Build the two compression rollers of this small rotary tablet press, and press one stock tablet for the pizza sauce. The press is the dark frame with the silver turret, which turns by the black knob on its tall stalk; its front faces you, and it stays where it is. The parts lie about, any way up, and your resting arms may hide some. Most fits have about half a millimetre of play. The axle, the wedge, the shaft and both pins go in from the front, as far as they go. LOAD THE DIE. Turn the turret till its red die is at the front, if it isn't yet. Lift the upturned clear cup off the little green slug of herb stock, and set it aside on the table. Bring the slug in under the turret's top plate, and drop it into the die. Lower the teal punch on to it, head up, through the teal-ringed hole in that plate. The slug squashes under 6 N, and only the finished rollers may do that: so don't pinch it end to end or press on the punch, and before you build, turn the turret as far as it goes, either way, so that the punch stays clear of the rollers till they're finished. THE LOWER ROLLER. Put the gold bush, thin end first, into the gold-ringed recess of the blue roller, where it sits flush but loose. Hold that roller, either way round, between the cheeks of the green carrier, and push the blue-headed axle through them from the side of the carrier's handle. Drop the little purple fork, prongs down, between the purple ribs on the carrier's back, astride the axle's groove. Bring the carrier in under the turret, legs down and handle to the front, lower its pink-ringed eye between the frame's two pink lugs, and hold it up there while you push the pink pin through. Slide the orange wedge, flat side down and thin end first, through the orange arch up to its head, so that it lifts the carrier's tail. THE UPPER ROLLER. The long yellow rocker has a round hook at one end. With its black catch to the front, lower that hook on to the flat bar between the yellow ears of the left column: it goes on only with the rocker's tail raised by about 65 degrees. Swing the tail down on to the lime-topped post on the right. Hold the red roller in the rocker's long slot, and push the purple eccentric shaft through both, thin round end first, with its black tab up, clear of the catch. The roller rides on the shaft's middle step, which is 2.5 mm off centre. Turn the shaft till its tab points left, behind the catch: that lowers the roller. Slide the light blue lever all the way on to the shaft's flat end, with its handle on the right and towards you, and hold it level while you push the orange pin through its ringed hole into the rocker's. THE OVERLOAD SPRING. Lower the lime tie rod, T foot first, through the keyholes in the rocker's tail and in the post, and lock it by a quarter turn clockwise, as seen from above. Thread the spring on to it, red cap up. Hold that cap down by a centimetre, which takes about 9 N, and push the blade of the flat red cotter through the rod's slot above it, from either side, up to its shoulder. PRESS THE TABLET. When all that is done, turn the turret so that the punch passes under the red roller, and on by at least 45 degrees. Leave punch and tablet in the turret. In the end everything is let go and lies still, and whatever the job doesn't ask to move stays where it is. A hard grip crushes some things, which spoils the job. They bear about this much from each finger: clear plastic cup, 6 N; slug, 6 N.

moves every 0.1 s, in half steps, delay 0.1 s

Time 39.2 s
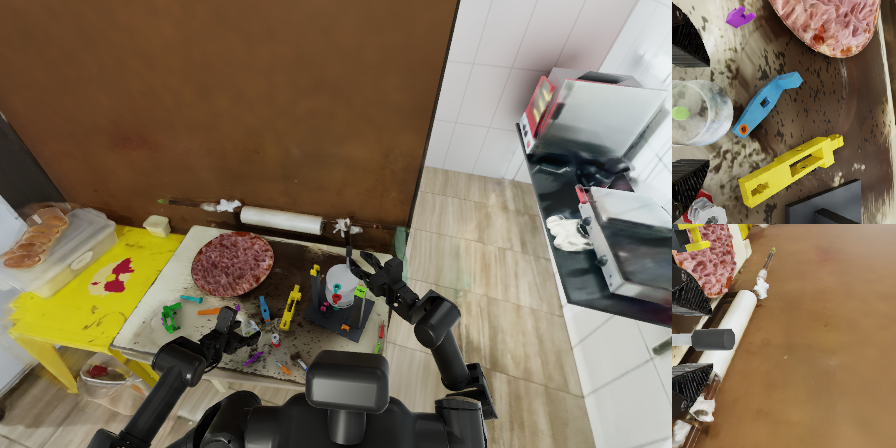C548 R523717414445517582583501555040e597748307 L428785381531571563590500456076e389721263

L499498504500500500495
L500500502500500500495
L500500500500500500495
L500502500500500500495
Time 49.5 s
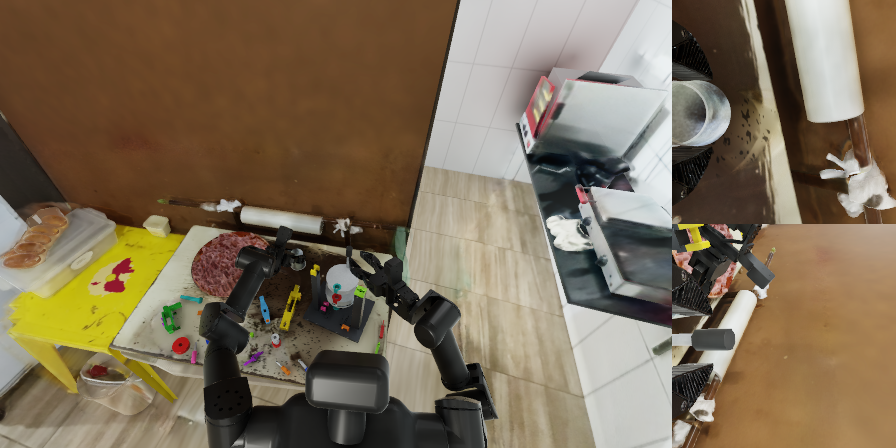C548 R523717414445517582583501555040e597748307 L466781464533571563589498455056e430718345

L501512496
L500510498
L500512498
L500510498
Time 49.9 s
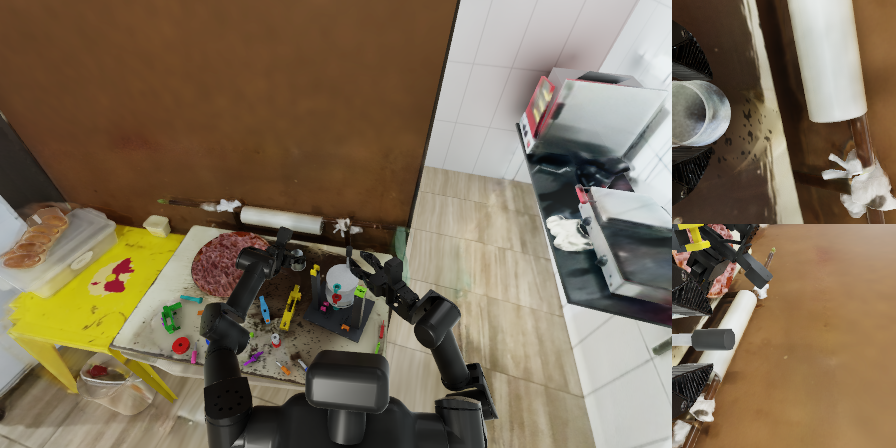C548 R523717414445517582583501555040e597748307 L466782464533571563589498455056e431718345

L500510498
L501510496
L501512496
L500510498
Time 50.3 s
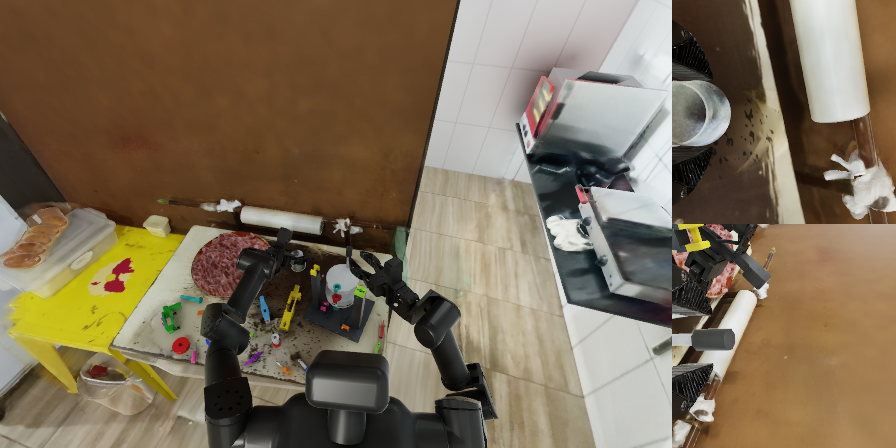C548 R523717414445517582583501555040e597748307 L466783464533571563589498455056e431719345

L500510498
L500508498
L500508498
L499506498
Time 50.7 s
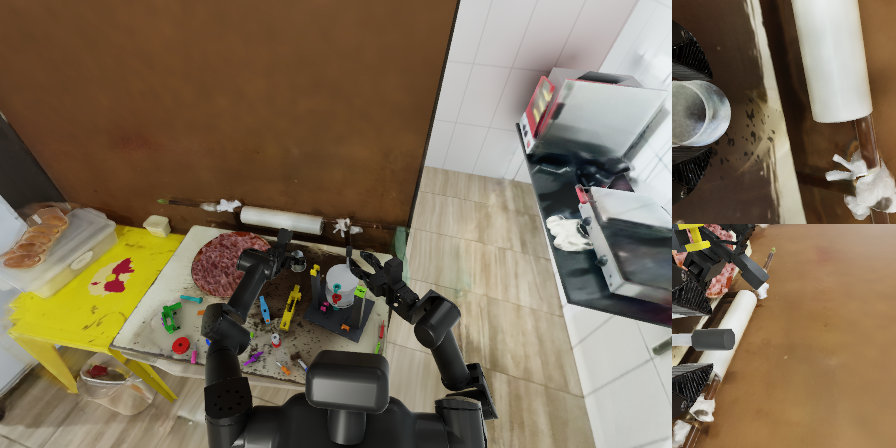C548 R523717414445517582583501555040e597748307 L466784464533571563589498455056e432719345

L500504498
L500504498
L499504498
hold
hold
